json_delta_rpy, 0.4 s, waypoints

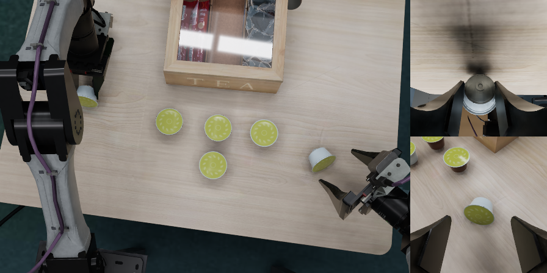R 248 -212 75, 61 74 -30, 77 -64 -1, 80. L 346 298 26, -33 0 -94, 1 -100 0, 40. Camera 98 21 950, 20 3 -98, 14 -99 0

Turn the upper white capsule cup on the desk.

{"right": {"position": {"x": 0.0, "y": 0.1, "z": 0.1}, "rotation": {"roll": 0.0, "pitch": 0.1, "yaw": 0.0}}, "left": {"position": {"x": -21.3, "y": -2.0, "z": 5.1}, "rotation": {"roll": -0.8, "pitch": 6.3, "yaw": -0.2}, "grip": 0.11}}
